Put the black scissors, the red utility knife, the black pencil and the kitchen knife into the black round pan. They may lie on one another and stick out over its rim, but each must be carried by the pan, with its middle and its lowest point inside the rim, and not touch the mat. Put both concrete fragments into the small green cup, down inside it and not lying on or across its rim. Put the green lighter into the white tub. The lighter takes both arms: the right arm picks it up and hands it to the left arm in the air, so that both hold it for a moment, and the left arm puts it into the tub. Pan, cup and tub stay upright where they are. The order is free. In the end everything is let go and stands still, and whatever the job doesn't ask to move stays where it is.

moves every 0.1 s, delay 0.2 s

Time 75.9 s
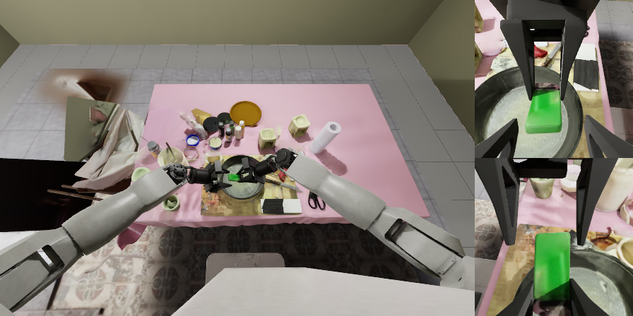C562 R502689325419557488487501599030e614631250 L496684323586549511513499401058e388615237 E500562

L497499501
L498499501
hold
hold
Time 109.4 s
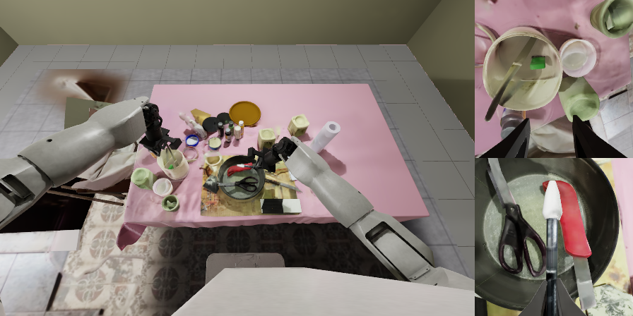C562 R522703344453588502506502600008e599637249 L421675350491598483465481408037e382588266 E500562

R476543505501494500493
R488545500
R495540493
R500526498
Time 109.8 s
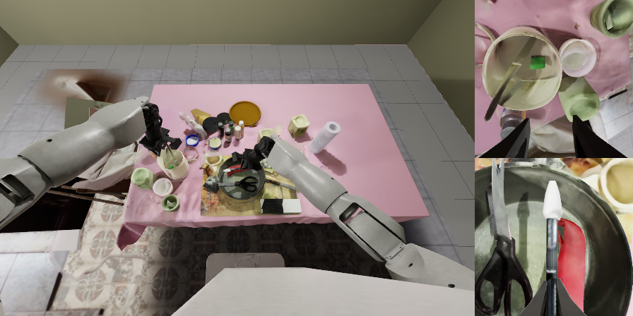C562 R508714345453588493484499599008e587635259 L421675350491598483465481408037e382588266 E500562

R500517501
R498505503
R498499503
R497496502
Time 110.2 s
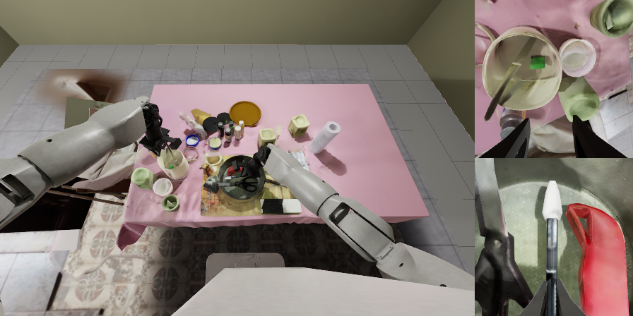C562 R509726343454588491483502599008e581636259 L421675350491598483465481408037e382588266 E500562

R498496502
R499497502
R499497502
R499497501
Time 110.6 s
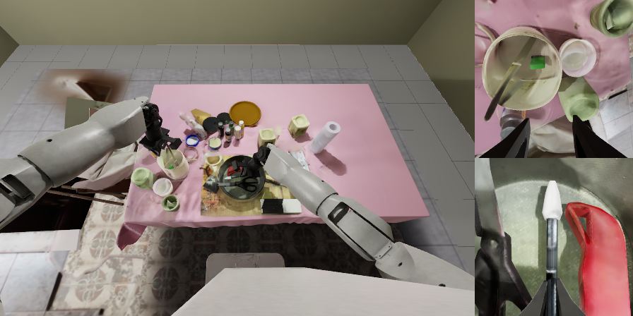C562 R508726343454588491483502599008e581636259 L421675350491598483465481408037e382588266 E500562

R499498500
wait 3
R500499500500500500514
R500499500500500500512
R500499500500500500510
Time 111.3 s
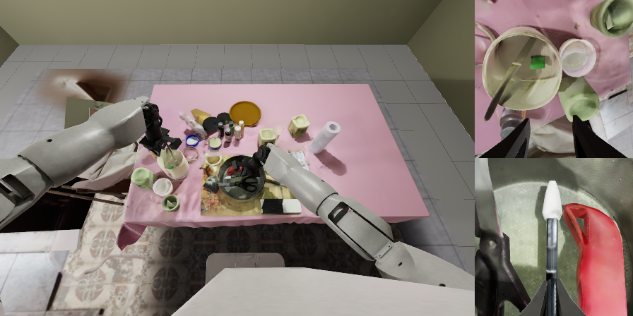C562 R508726343454588491483501599009e581636260 L421675350491598483465481408037e382588266 E500562

hold
hold
hold
hold
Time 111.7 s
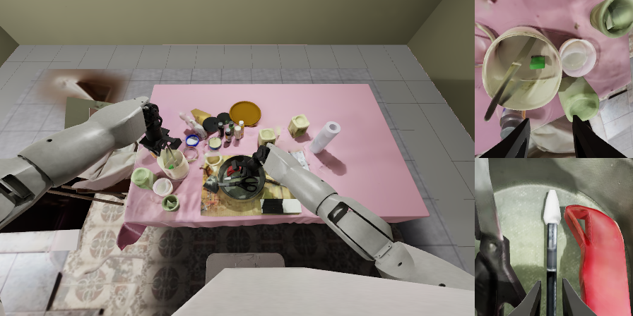C562 R508726343453588491483501599019e581636259 L421675350491598483465481408037e382588266 E500562

hold
R501486500
R501473500
R501451500500506499500
R507438501500514498500
R532451493500517499500
R554473483500518499500
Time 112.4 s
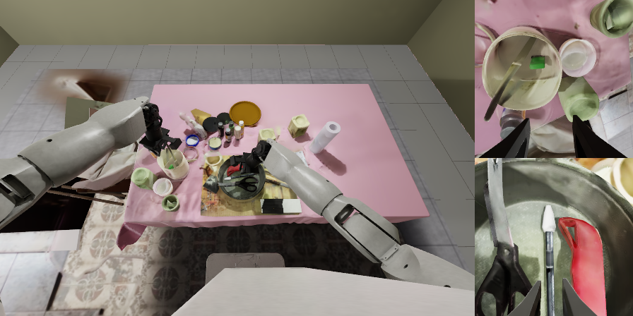C562 R507712345454589495490501599019e586636257 L421675350491598483465481408037e382588266 E500562

R573500475498518497500
R577511472497517496500
R570519475498517497500
R564524478499517498500
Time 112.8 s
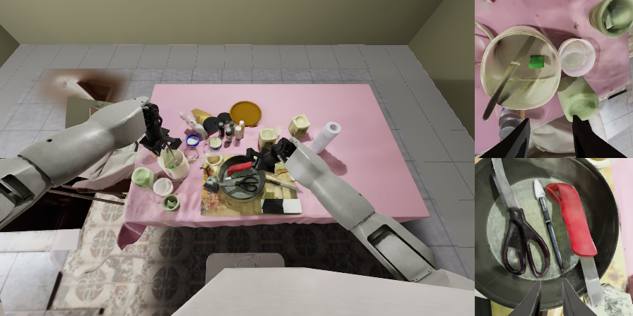C562 R528701341457590507516500599019e603638244 L421675350491598483465481408037e382588266 E500562

R547526481498513498500
R531525481497509499500
R510513488498504500500
R502501496
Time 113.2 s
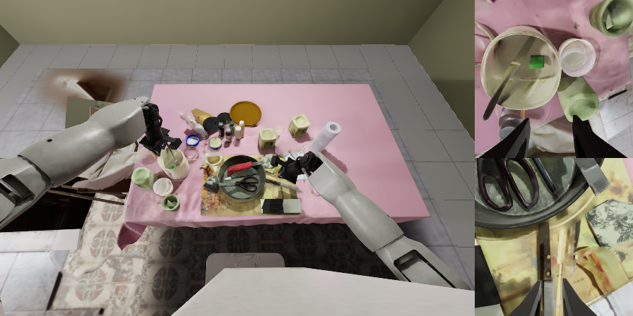C562 R552711335463592515536500593019e613638229 L421675350491598483465481408037e382588266 E500562

R499495502
R498495502
R499496501
R499497500
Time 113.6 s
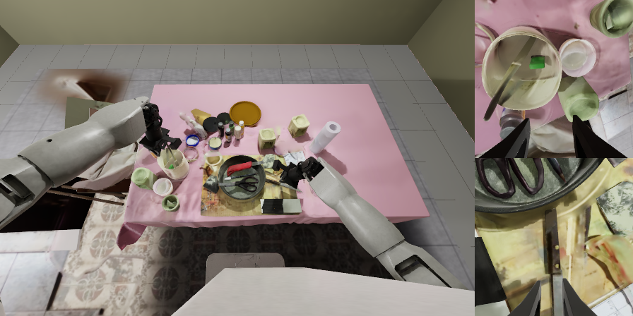C562 R554714332463592514538501592019e613638226 L421675350491598483465481408037e382588266 E500562

R499497500
R500497500
R500498500
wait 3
R496514502500496500521
R492529504500492500521
R492532504500495500512
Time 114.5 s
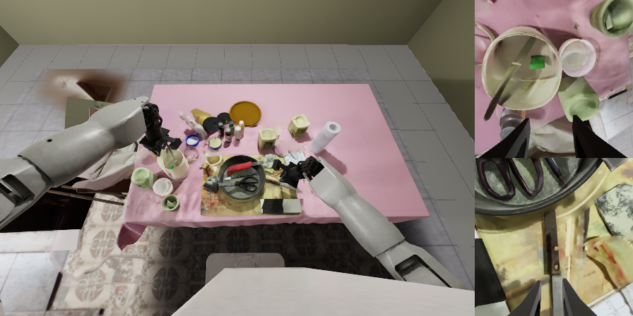C562 R554714333463592514538501593023e612638227 L421675350491598483465481408037e382588266 E500562

R493527503
R496519502
R499515500
R499509501
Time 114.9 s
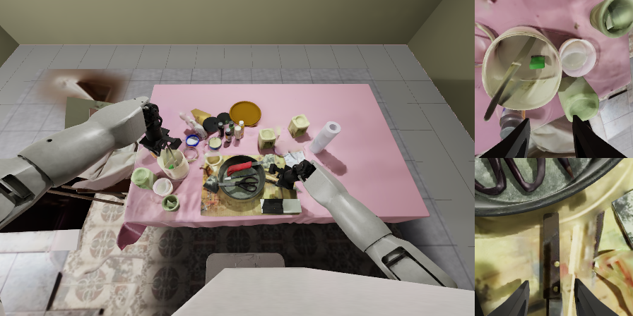C562 R551725334462591512533501594040e608640231 L421675350491598483465481408037e382588266 E500562

R499505502
R498501502
hold
hold
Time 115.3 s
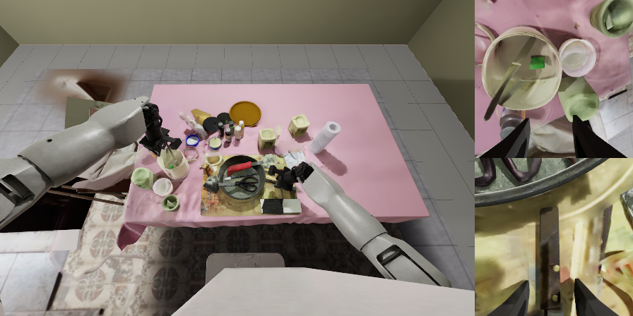C562 R552729334462592512533501594040e606640231 L421675350491598483465481408037e382588266 E500562

hold
hold
R500499500500499500460
R500499500500500500460
R500498500500500500476
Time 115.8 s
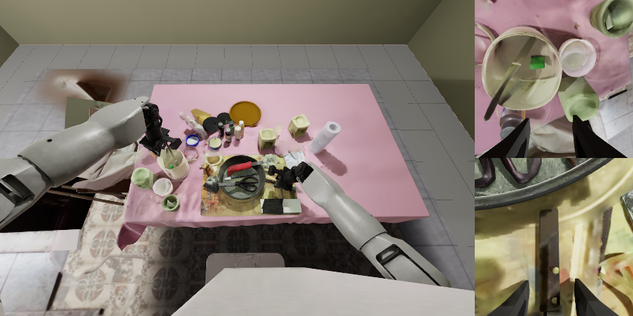C562 R551729334462592512533501594032e605640232 L421675350491598483465481408037e382588266 E500562

R500498500500500500484
R500499499500500500484
R501499499500500500484
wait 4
R503490500
R506482501
R511463501500498499490
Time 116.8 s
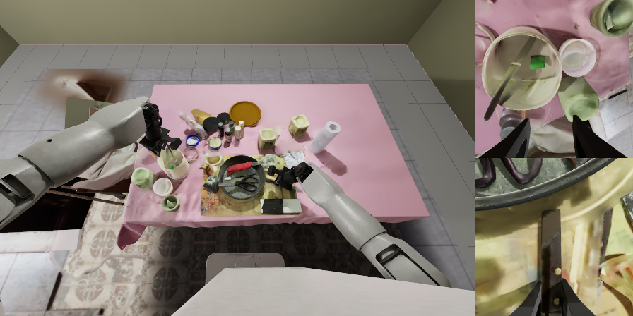C562 R551729334462591512533501595017e606640232 L421675350491598483465481408037e382588266 E500562

R519450501500496497490
R511440504500490494490
R500437508500485490490
R469453514501484491490
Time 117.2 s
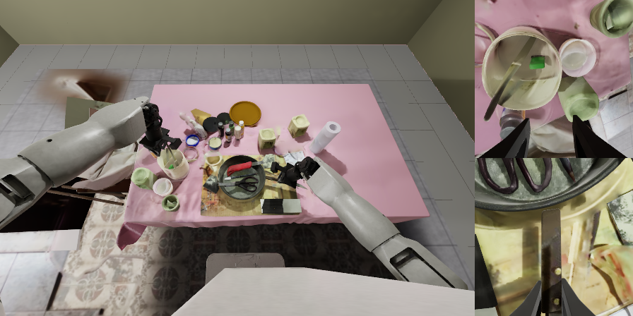C562 R554716333463593509528502596017e612637232 L421675350491598483465481408037e382588266 E500562

R444470518502486493490
R429487513501487494490
R424494508500487494490
R428497510500487493490
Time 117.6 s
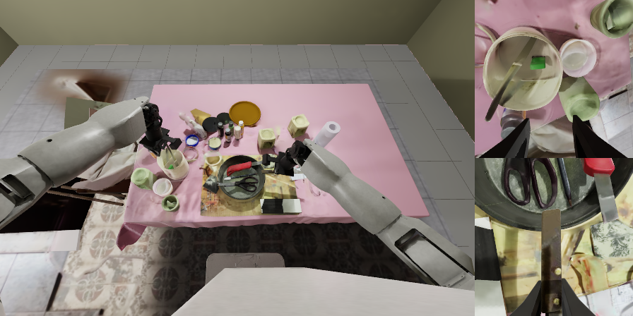C562 R543701337475597503507498600017e614632245 L421675350491598483465481408037e382588266 E500562

R430496513500488493490
R439511515500490495490
R448527514500492497490
R470535506500495498490
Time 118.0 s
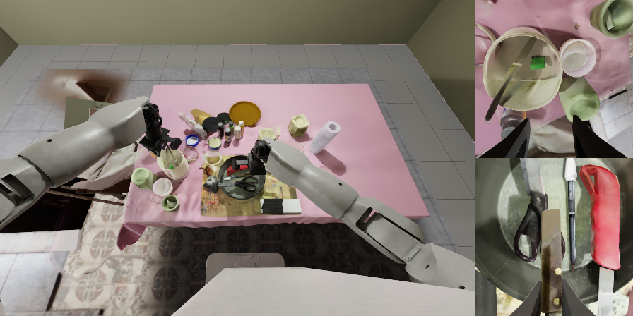C562 R516704338486599498489500599017e595633259 L421675350491598483465481408037e382588266 E500562

R487536496
R500528496
R502520499
R499508500
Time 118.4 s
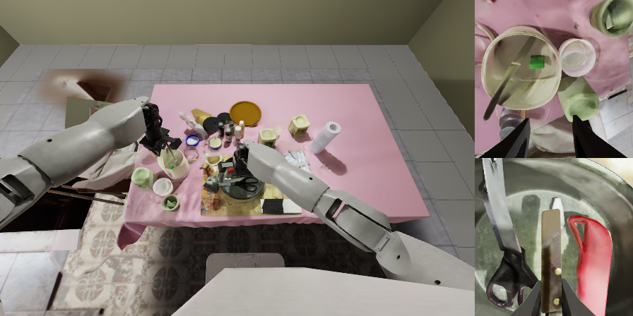C562 R504717341488599498483500599017e580634264 L421675349491598483465481408037e382588266 E500562

hold
R496496500
R497496500
R499497501
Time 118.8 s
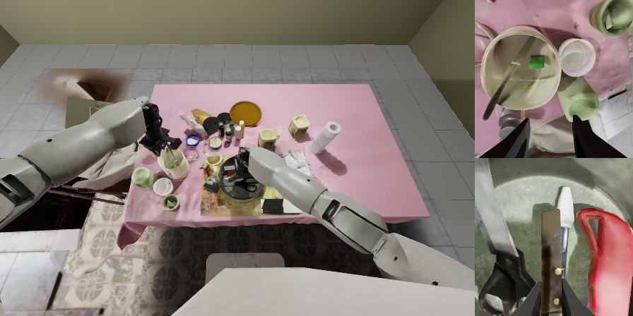C562 R506722340489599497484501599017e578635263 L421675350491598483465481408037e382588266 E500562

hold
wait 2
R500499500500500500514
R500499500500500500512
R500498500500500500510
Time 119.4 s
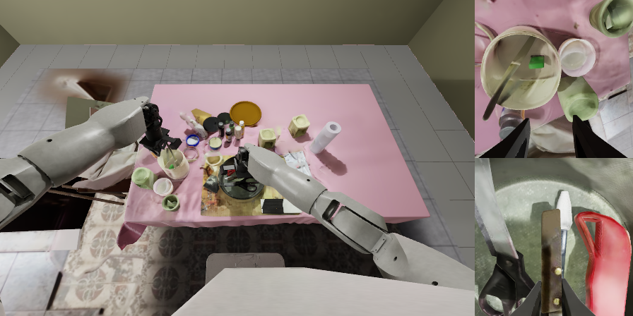C562 R506721341489599497483501599017e578635263 L421675350491598483465481408037e382588266 E500562

hold
hold
hold
hold
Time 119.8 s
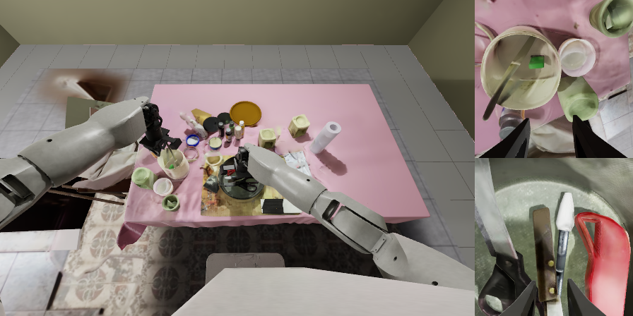C562 R506721341489599497483501599027e578635263 L421675350491598483465481408037e382588266 E500562

hold
R501489500
R501479500
R500462501500500503500
R502451502499500506500
R517448500499501511500
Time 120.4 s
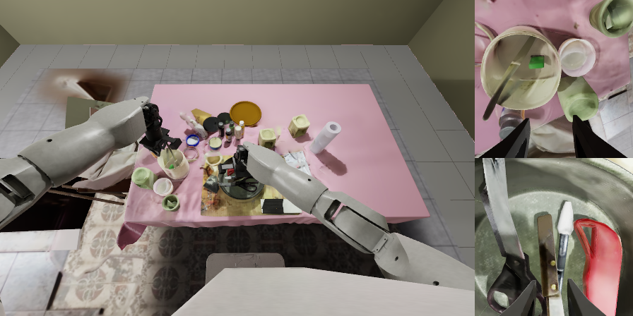C562 R503716340487599497483501598027e581634263 L421675350491598483465481408037e382588266 E500562

R529450498498501514500
R550468491498500512500
R563489484497500509500
R564499479496500509500
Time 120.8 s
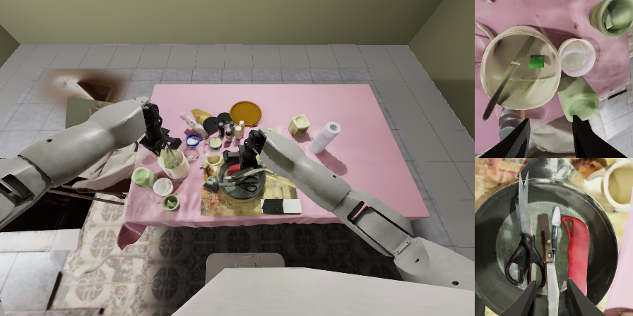C562 R509693342470595496483498599027e594633260 L421675350491598483465481408037e382588266 E500562

R562499480497500510500
R548498485498500507500
R536499489498500505500
R516500492
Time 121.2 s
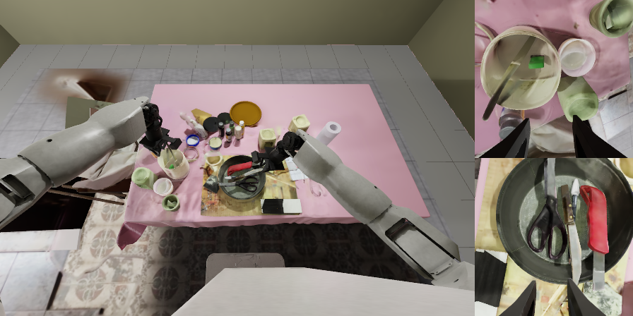C562 R532691336457590492483500599027e612632249 L421675350491598483465481408037e382588266 E500562

R503499495
R498499498
R498499499
R499499498
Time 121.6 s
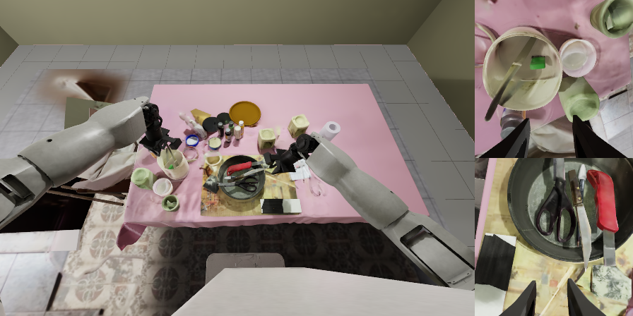C562 R539691334454588491483501599027e618630245 L421675350491598483465481408037e382588266 E500562

R499499498
hold
hold
hold
hold
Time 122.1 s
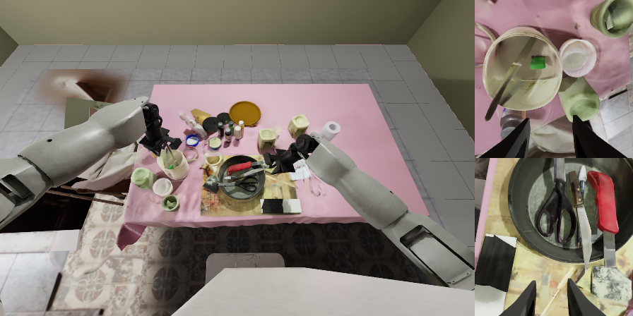C562 R539691334454588491483501599027e618630245 L421675350491598483465481408037e382588266 E500562

hold
hold
hold
hold
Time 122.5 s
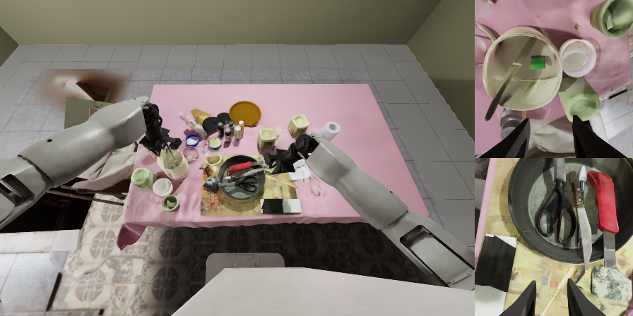C562 R539691334454588491483501599027e618630245 L421675350491598483465481408037e382588266 E500562

R500498500
R500498501
hold
hold
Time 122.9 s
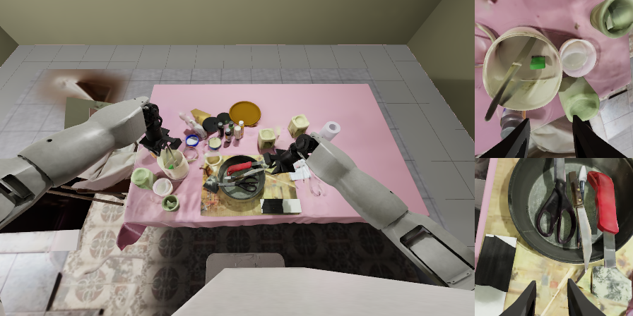C562 R539691334454588491483501599027e618630245 L421675350491598483465481408037e382588266 E500562

done
